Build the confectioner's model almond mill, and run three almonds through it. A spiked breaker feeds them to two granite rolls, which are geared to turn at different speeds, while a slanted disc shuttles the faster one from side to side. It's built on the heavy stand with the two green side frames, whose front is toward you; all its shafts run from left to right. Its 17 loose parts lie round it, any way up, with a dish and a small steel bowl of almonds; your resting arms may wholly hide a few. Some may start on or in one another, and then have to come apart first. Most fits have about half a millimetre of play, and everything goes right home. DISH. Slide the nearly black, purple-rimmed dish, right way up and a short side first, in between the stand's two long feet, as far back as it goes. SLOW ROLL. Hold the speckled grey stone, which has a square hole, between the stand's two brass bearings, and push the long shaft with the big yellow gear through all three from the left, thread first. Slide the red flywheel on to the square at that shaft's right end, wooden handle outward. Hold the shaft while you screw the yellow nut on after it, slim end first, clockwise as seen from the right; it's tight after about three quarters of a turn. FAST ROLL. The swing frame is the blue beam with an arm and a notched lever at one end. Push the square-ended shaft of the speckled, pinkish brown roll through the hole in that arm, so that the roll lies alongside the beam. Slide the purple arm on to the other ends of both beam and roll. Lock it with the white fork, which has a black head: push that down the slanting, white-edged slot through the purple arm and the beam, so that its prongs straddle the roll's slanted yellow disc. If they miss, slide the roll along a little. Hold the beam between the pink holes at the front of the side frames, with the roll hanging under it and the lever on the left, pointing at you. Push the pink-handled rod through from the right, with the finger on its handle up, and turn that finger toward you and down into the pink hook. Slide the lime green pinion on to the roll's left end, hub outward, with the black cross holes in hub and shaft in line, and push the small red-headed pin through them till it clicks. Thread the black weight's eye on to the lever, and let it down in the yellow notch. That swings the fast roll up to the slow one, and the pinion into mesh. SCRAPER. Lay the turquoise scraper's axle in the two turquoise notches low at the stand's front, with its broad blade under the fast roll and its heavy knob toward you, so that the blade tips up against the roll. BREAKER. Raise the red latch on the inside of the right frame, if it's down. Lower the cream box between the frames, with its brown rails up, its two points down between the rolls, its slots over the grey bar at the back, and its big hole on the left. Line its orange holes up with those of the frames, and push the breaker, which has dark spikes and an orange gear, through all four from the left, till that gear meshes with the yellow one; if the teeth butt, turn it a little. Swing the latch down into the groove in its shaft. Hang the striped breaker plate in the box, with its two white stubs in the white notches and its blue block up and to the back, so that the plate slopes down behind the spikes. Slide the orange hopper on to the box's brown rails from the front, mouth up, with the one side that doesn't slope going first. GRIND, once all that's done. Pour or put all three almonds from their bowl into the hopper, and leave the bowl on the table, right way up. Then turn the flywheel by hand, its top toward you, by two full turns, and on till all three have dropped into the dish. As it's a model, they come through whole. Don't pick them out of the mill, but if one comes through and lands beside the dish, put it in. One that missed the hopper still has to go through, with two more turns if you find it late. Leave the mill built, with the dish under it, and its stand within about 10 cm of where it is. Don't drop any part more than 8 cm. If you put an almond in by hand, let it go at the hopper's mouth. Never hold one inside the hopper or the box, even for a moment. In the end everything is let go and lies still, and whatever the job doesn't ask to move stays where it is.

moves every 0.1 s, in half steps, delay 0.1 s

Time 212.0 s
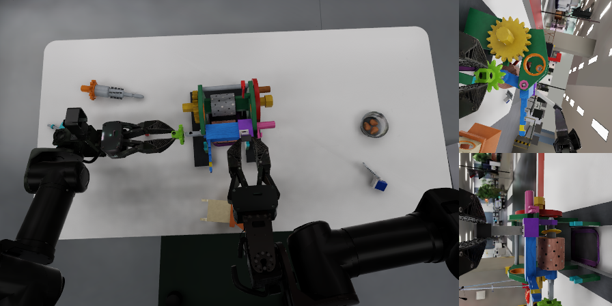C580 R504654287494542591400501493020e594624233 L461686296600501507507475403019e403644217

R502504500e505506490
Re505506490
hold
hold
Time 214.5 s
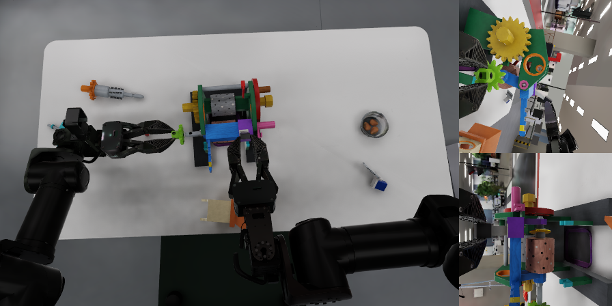C580 R503662290492542590400501491021e594628229 L461686296600501507507475403019e403644217

R500516504e501514486
R500512504e501514486
R502512504
R500514504
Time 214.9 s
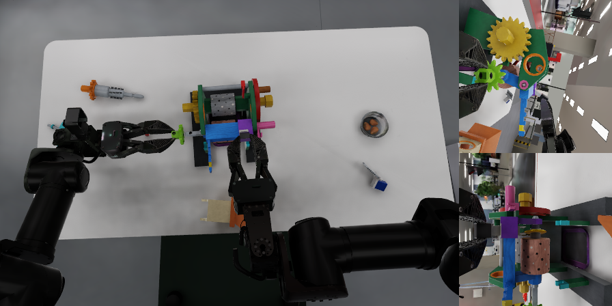C580 R503665291492542590400501491021e594630228 L461686296600501507507475403019e403644217

R500510502
R500504502
hold
hold
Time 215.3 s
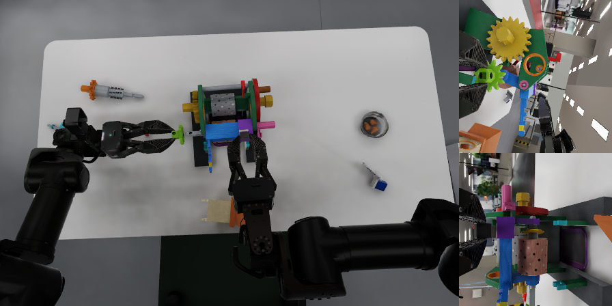C580 R503665291492542590400501491021e594630228 L461686296600501507507475403020e403644217

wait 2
R500504500
R500508502500502502490
R500510502
R500512502
R500508502
hold
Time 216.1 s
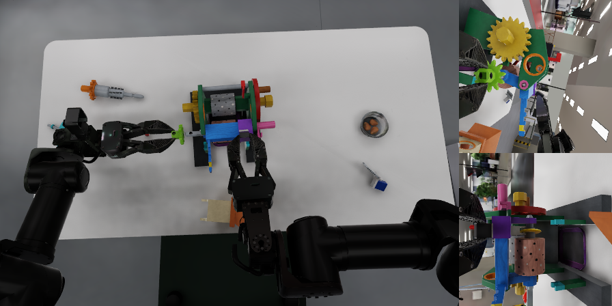C580 R503667292493542590400500492021e594631227 L461686296600501507507475403020e403644217

hold
hold
R500500500498500500520 L502502500506500501490
R500500500498500500520 L502502500512500501490
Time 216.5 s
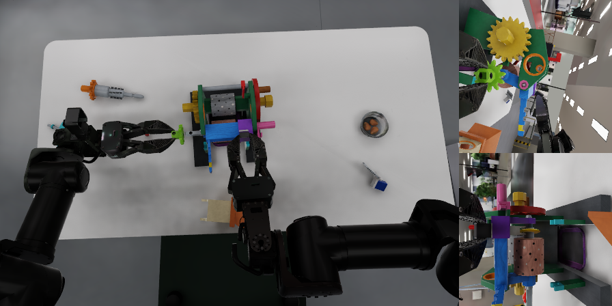C580 R503668292493543590400500492023e594631227 L461686296600501507507477403019e404644218

R500498500500500500516 L502502502516500500490
R500496502502500500506 L500502504516500500490
L504504504514500501490
L508502505514500501490
